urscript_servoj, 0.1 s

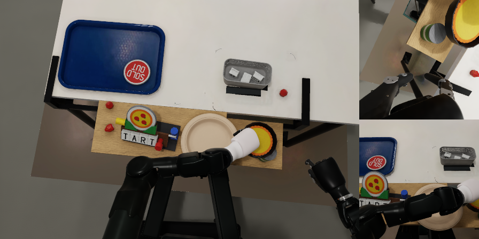R joints 7 -77 12 -18 -27 -6 -1, 348 -378 116, 29 17 -94, 81 48 34, 18, tips 0 102 181, 1 137 179, -8 100 123, -30 101 120, -51 110 120. L joints -58 2 -60 7 63 -2 -41, 406 -158 67, 6 -10 -99, 49 -87 12, 0, tips 11 116 181, 10 136 181, 14 106 127, 37 110 123, 59 116 121. Camera 226 54 1233, 22 2 -98, 9 -100 0
servoj([0.1135, -1.3513, 0.2130, -0.3112, -0.4794, -0.1059, -0.0210]) # right
rq_move(190) # right
set_thumb([0.000, 0.102, 0.181]) # right
set_index([0.001, 0.137, 0.179]) # right
set_middle([-0.008, 0.100, 0.123]) # right
set_ring([-0.030, 0.101, 0.120]) # right
set_little([-0.051, 0.110, 0.120]) # right
servoj([-1.0128, 0.0415, -1.0558, 0.1182, 1.1039, -0.0345, -0.7190]) # left
rq_move(255) # left
set_thumb([0.011, 0.116, 0.181]) # left
set_index([0.010, 0.136, 0.181]) # left
set_middle([0.014, 0.106, 0.127]) # left
set_ring([0.037, 0.110, 0.123]) # left
set_little([0.059, 0.116, 0.121]) # left

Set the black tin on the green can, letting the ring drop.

servoj([0.1128, -1.3530, 0.2161, -0.3113, -0.4785, -0.1041, -0.0240]) # right
rq_move(197) # right
set_thumb([0.000, 0.102, 0.182]) # right
servoj([-1.0255, -0.0129, -1.0801, 0.1790, 1.1131, -0.0608, -0.6681]) # left
